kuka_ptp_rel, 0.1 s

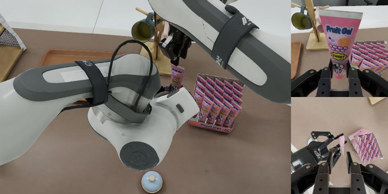R joints 67 14 -33 -71 6 84 -17, 463 -22 372, 0 0 -100, 81 -59 0, 30. L joints -34 -5 -21 -129 89 150 -113, 469 -27 234, 84 -19 -50, -20 -98 4, 27. Camera 2 2 851, 57 7 -82, 12 -99 -1

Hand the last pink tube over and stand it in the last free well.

R: PTP_REL {A1 -0.10, A2 0.24, A3 0.00, A4 0.27, A5 0.07, A6 -0.08, A7 0.07}
R: GRIP(30.3)
L: PTP_REL {A1 0.06, A2 -0.20, A3 0.02, A4 -0.07, A5 0.64, A6 0.32, A7 -0.41}
L: GRIP(0.0)
